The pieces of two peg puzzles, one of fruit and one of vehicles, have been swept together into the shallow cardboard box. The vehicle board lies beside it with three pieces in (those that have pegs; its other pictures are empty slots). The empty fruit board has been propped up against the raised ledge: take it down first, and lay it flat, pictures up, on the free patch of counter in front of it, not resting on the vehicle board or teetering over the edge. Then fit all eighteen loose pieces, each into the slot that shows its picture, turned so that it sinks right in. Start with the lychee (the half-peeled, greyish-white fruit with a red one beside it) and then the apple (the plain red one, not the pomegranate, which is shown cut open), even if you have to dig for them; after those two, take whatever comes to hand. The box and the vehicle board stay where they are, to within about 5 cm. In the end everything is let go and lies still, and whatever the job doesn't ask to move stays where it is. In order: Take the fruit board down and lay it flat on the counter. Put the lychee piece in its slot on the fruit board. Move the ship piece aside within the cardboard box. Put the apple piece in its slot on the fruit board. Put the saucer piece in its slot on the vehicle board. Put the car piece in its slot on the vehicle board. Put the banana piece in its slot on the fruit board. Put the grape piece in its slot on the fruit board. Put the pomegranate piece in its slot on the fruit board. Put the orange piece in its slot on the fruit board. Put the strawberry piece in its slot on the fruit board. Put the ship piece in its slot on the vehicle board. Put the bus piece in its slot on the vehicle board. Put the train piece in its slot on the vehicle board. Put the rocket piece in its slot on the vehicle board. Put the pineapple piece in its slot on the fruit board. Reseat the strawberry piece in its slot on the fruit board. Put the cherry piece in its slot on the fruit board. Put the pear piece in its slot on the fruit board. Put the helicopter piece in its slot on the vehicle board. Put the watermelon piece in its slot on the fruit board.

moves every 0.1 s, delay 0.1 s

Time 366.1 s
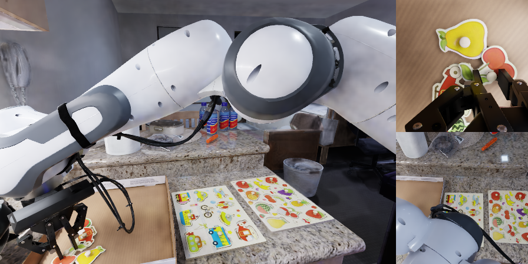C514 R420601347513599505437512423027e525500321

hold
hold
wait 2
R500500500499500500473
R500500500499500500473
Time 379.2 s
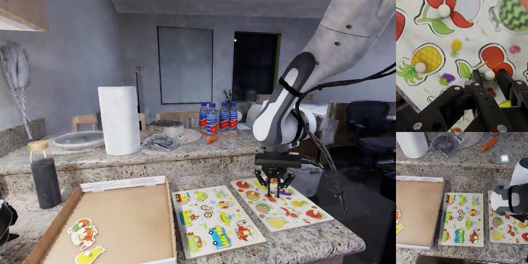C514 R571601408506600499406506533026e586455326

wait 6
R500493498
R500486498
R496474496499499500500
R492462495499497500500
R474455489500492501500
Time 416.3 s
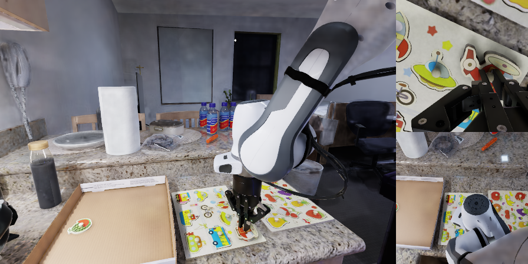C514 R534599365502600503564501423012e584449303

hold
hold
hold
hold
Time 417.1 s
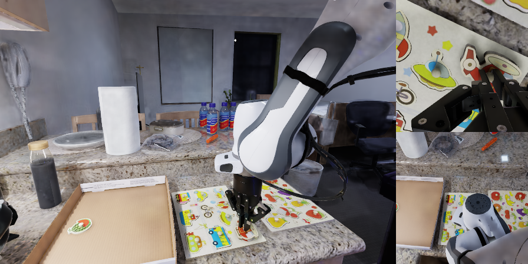C514 R534599365501600502565501424012e584449303

hold
hold
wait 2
R499503501500500502490
R499506502
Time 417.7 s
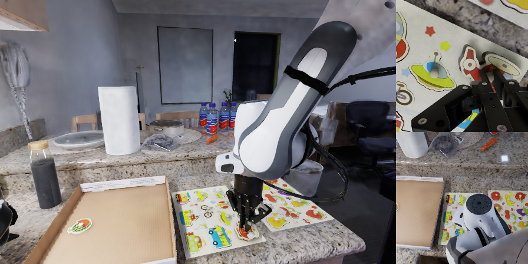C514 R534599365500600502565501424012e584449302

R499507502
R499506501
R498506501
R498506501
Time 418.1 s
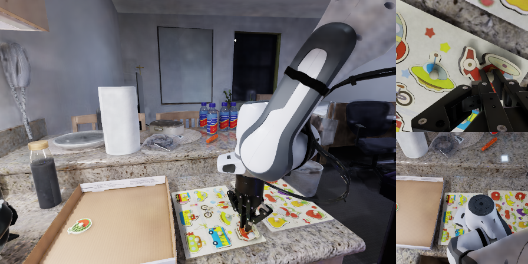C514 R535599365499600502565502424012e584449303

R497505501
R497505501
R498505501
R498504501
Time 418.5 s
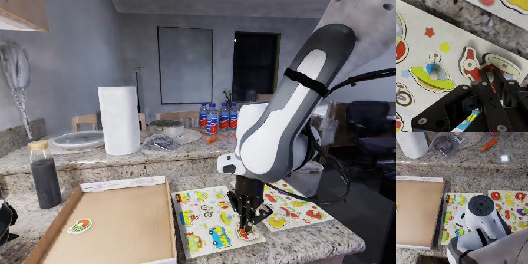C514 R535600365499600502565502424012e584449303

R498502501
R498501501
R498501501
R498501501
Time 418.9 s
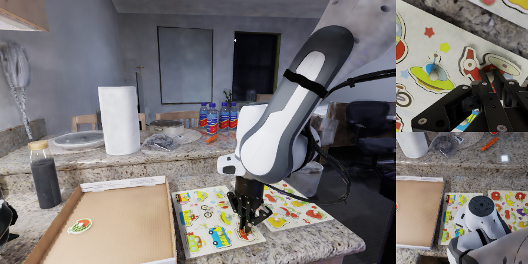C514 R534600365499600502565502424012e584449304

R499500501
R499499502
hold
hold
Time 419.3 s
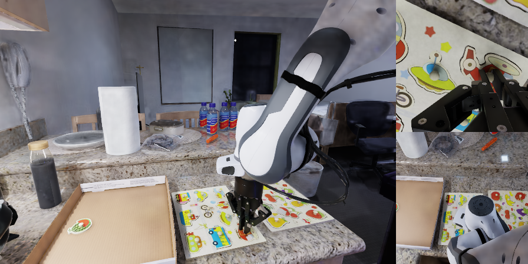C514 R534601365499600502565502424012e584450305

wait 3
R501499500500500500514
R501499500500500500514
R501499500500500500514
R501499500500500500506
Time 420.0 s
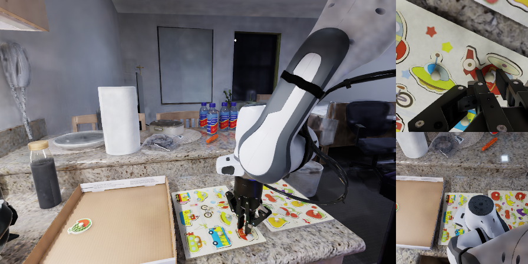C514 R534601365498600502565502424023e583450305

hold
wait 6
R501492499
R501486499
R497475499
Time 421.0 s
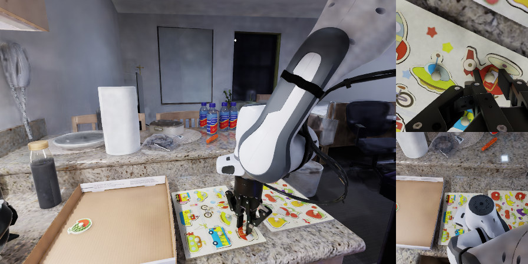C514 R534600366498600502565502424026e584449304

R493466498
R474463498500499500500
R457464498500498500500
R437472497499497500500
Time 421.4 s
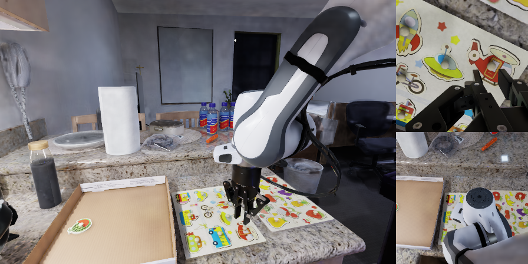C514 R530592366498600502566503425026e586449298

R424481497
R416491497498498499500
R412499500498498499500
R410507502497498499500
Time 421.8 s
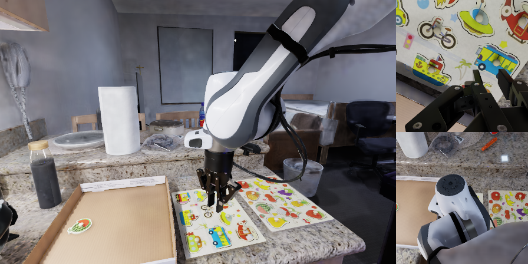C514 R510583366496600503569505428026e583449300

R409511504497499499500
R407513504497499499500
R406514504497499499500
R405515504497499499500
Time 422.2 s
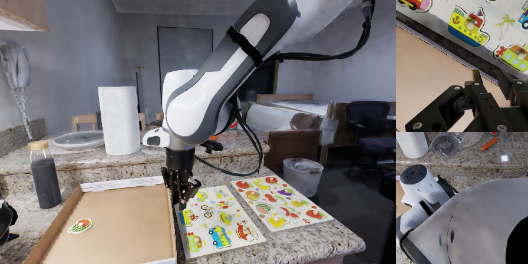C514 R485582366495600503572505431026e574453312

R405515504497499499500
R405515505498499499500
R404515506498499499500
R404516507
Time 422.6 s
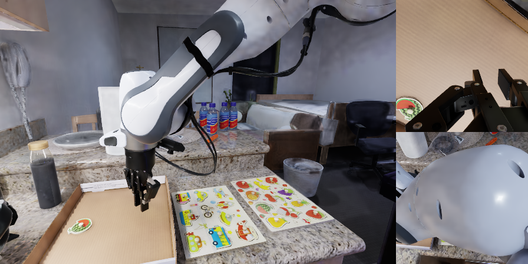C514 R459582366495600501575504434026e561463325

R404517508499499499500
R409517508
R413518509500500499500
R425517509
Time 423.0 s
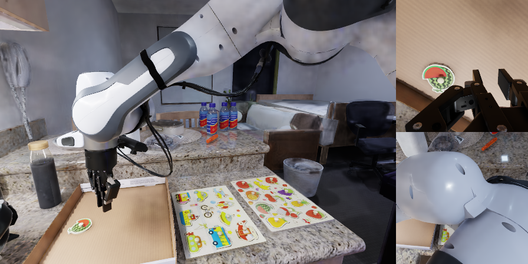C514 R434583366494600499577504437026e546477331

R435517510501501499500
R451516510
R463515509
R476513509
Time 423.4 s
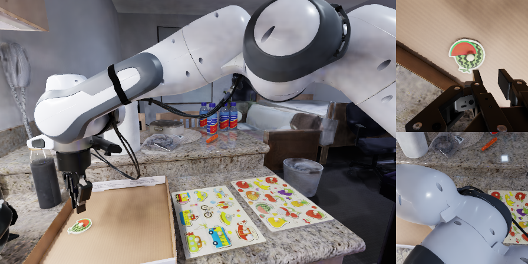C514 R417584366494600498578503438026e534492332

R485511508
R491510507
R495509506
R496509505
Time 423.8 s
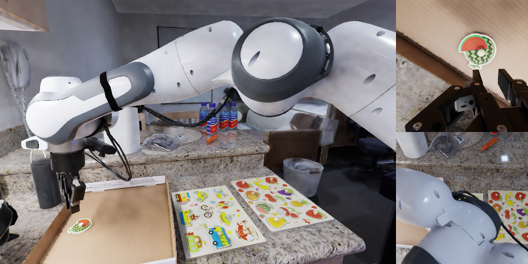C514 R413585367494600497577503437026e531499332

R497509504
R497509502
R497507501
R498504501
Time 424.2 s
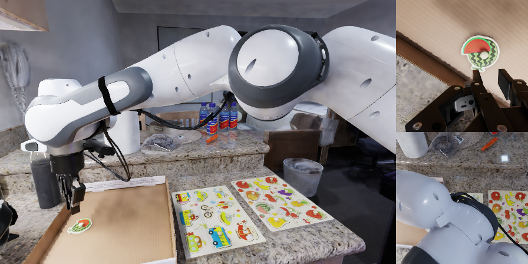C514 R413587368495600499578503437026e530501332

hold
R501498501
R501497500
R502498499
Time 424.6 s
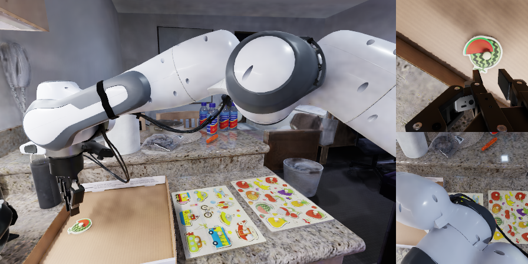C514 R412588368495600499577504436026e529502332

R502499499
R502499499
R502499499
R502499499
R502499499
R502499499
R504504500498500500500
R505509502497500500500
R507520504494499501500
R508531505492499502500
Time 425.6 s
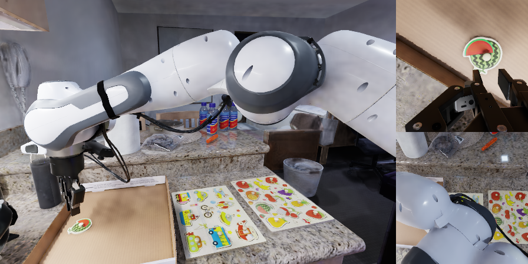C514 R413588369495600499577503436026e529502332

R504535503492499503500
R498535500493498504500
R494527496495498504500
R491519494496498504500
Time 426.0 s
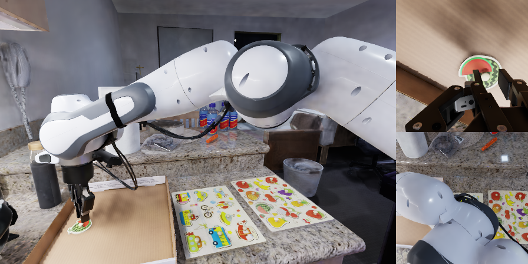C514 R417597371497600496576499435026e530505335

R490510494496498504500
R490505495497498505500
R490503497497498505500
R491503497497498505500
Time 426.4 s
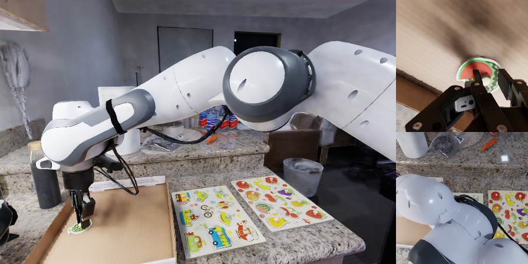C514 R416600371497600495576499435026e529506335

R492503497497498504500
R492503497497498504500
R494503497497499503500
R496503499498499502500
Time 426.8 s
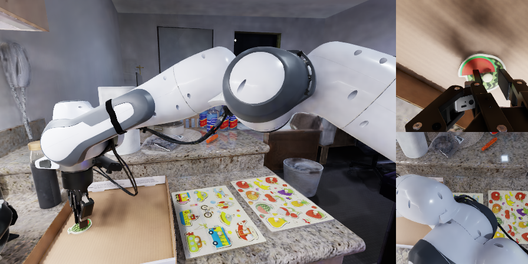C514 R415600370495600494577500436026e529506335

R498502500
hold
hold
hold
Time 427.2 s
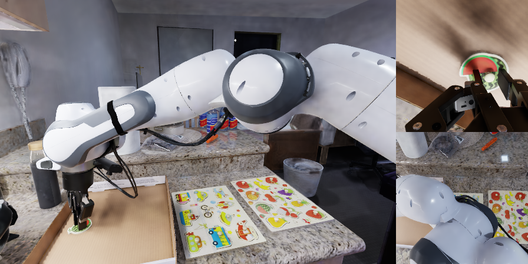C514 R415601370494599492577500437026e529507336

hold
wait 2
R499499501500500500473
R499499501500500500473
R500500500500500500476
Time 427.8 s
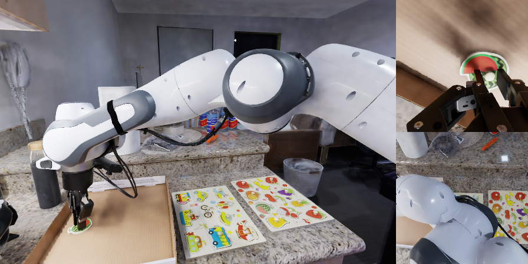C514 R414601370494599492577500437018e529507336

R500501500500500500487
R500501499500500500488
R500501499500500500488
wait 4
R500497500
R500494500
R500483500
R500473500
R502462500
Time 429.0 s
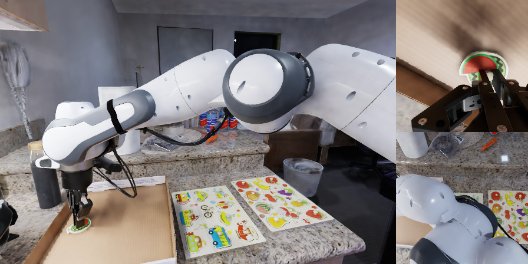C514 R413599370493599492577501436011e529507336

R505455500
R507460499
R508467499
R509480499
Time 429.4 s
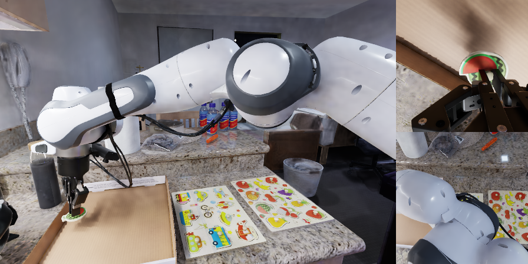C514 R412589370491599492577502436011e530504335

R509489500500500497490
R509495500500500497490
R508496500
R508495500
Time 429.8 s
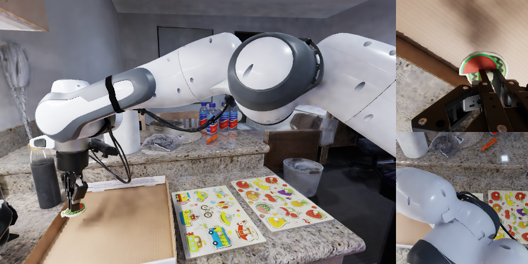C514 R412587370491599492577502436011e530502334

R508495500
R507495501
R505495501
R504496501
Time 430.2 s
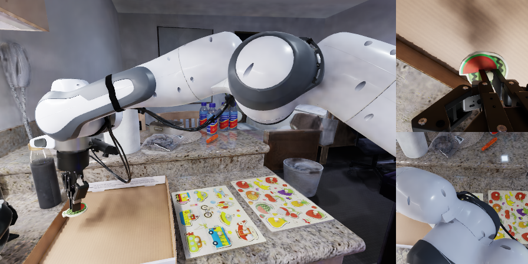C514 R413586370493599492577500436011e531502334

R503498501
hold
R501502500
R501502500
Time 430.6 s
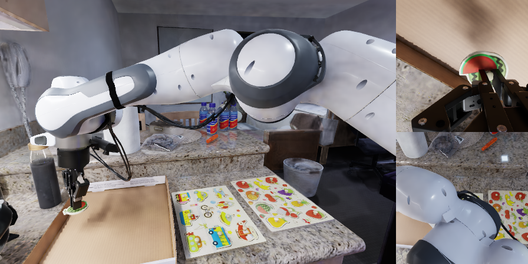C514 R414585370493599492577500436011e531501334

R501502500
R501502500
hold
hold
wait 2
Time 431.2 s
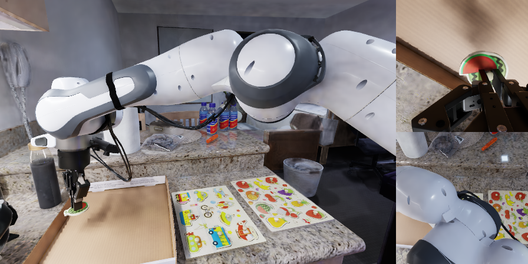C514 R415586370494599492577499436011e531501335

hold
R503499501500503500490
R508500502500506500490
R520500503500516499490
R530499504499524498490
R543499505499532497490
R552498506499537496490
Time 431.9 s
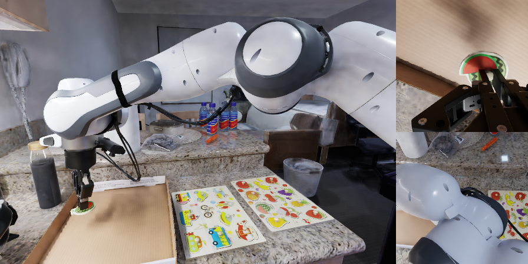C514 R419586372495600492566498425011e534496335

R558497505500540496490
R561497504501542496490
R561497502501542496490
R561497500501542496490
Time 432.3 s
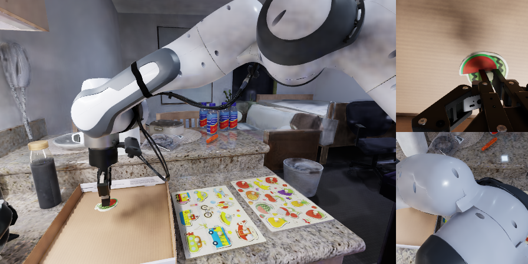C514 R435586376497600493531495405011e542483335

R560497499501542496490
R558497499501542497490
R556496500502542498490
R555496500502542498490
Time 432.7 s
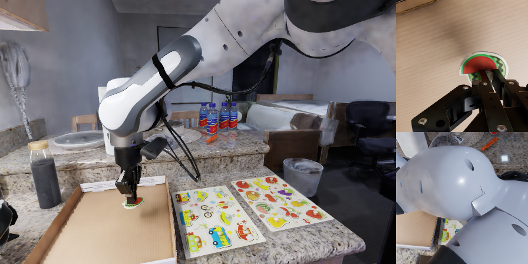C514 R453586378500600495487495401011e551472331

R554496500502542498490
R553497500502542498490
R552497500503542499490
R551497500503541499490
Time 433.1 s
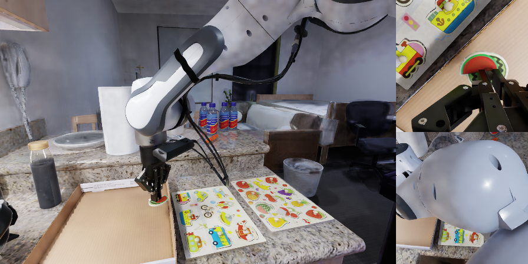C514 R471586381502600496446498416011e558465326

R551497500503541499490
R550497500503541499490
R549497501504541499490
R548497501504541499490
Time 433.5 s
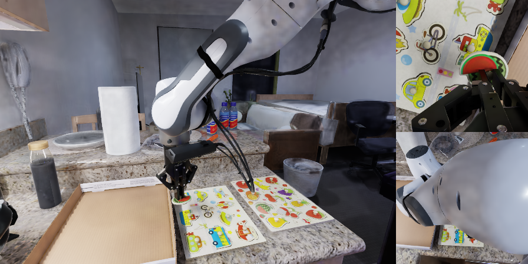C514 R488586383504600497415502447011e566459321

R547497502504541500490
R547497503505541500490
R547496503505541500490
R547496503505541500490
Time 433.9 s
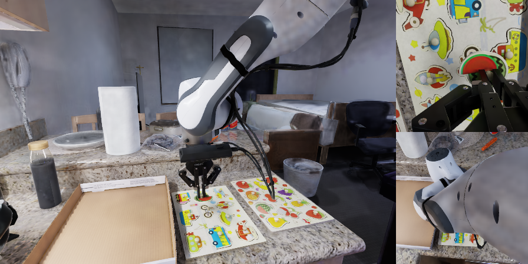C514 R505586386505600499401505489011e573455317

R547496504505540500490
R547496506506540500490
R547497507506540499490
R548498508507540499490
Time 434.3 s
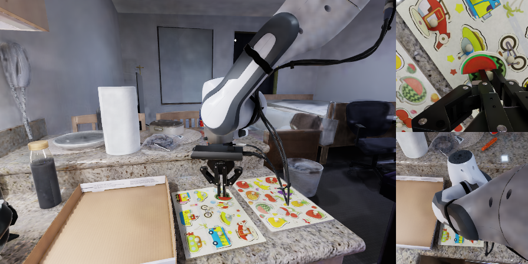C514 R522586387506600499406506533011e580452313

R548499509507540499490
R548501509508539499490
R548503510508539499490
R548505510508539499490
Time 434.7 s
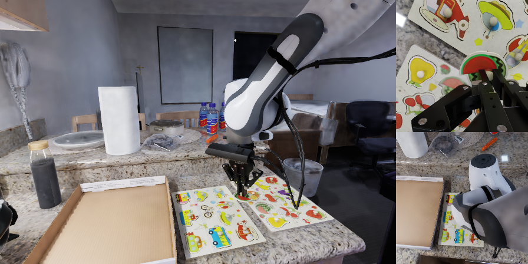C514 R539587389507600501429504570011e586450310

R544509510507536499490
R540512511507533499490
R529518510506525499490
R519523509505518499490
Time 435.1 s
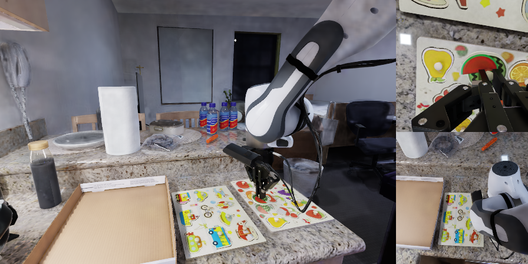C514 R554591391508600503461501592011e589450309

R507522508504510498490
R500521508503504498490
R495515509
R494509510
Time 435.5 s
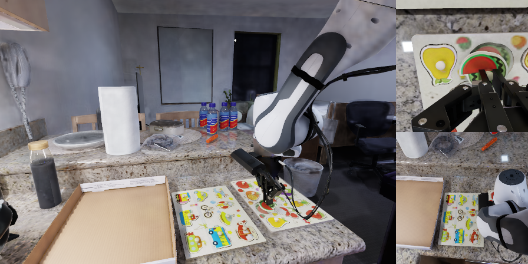C514 R559596390509600504474499596011e589450311

R494505510
R494502510502498499490
R494502511502498499490
R494502510502498498490
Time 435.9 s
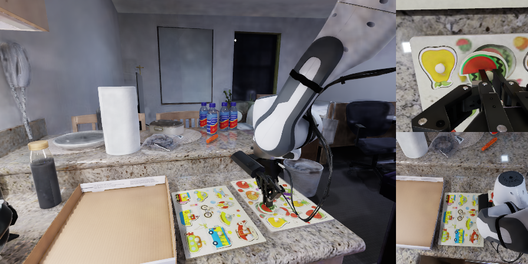C514 R559597391509600504474498597011e588450313

R495502509
R495502507
R496501506
R497501504
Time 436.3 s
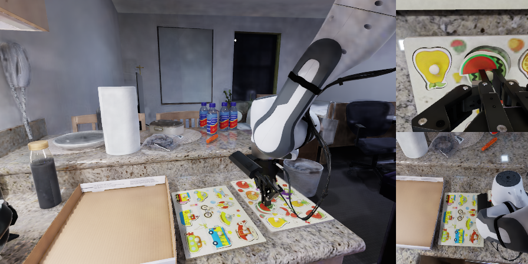C514 R558598392510599506473497596011e587451314

R499500502
hold
R502499499
R502499499
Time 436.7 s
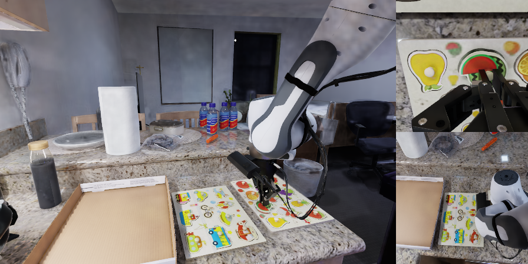C514 R557598393510599506473497596011e586451315

R501499498
R500499498
R500499498
R500499498
R501499498
R501499498
R500501498
R500503498
R500503498
R500503498
R500503498
R500503498
R500503499
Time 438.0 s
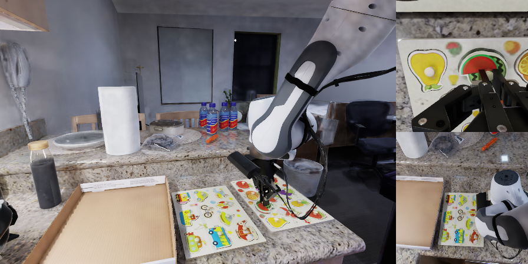C514 R557598393511599506473497596011e586451315

R500503500
hold
hold
hold
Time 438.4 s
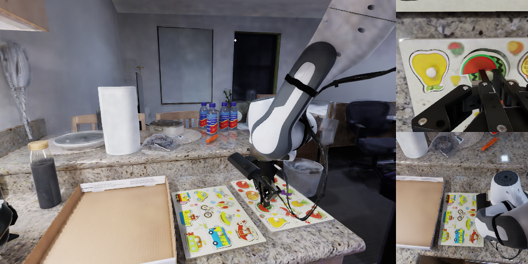C514 R558599393511599505473498596011e586451316

hold
hold
hold
hold
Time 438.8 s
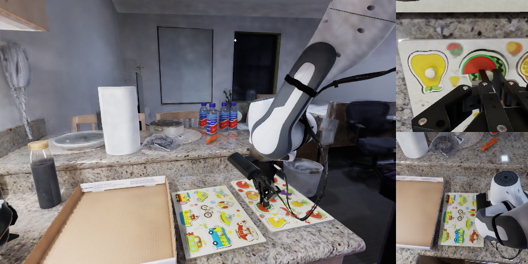C514 R557599393510599506473497596011e586451316

hold
R500503500
R500506501499500500490
R500505501
R500504501
R500503501
